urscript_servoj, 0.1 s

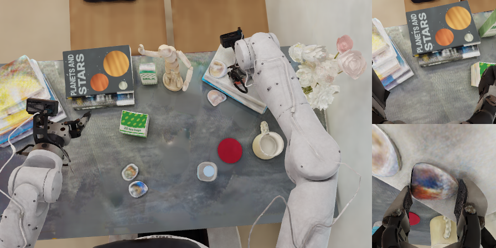R joints -3 -64 -9 -41 3 5 72, 555 -282 91, 3 0 -100, 21 -98 0, 59. L joints 87 -57 -81 -128 63 16 -57, 461 244 234, 82 -12 -56, -16 -99 -3, 120. Camera 252 -68 1183, 15 -2 -99, -8 -100 1
servoj([-0.0600, -1.1249, -0.1524, -0.7096, 0.0497, 0.0845, 1.2543]) # right
rq_move(130) # right
servoj([1.5156, -1.0002, -1.4198, -2.2292, 1.1008, 0.2797, -0.9988]) # left
rq_move(0) # left

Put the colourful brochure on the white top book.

servoj([-0.0592, -1.1186, -0.1526, -0.7215, 0.0481, 0.0898, 1.2462]) # right
rq_move(101) # right
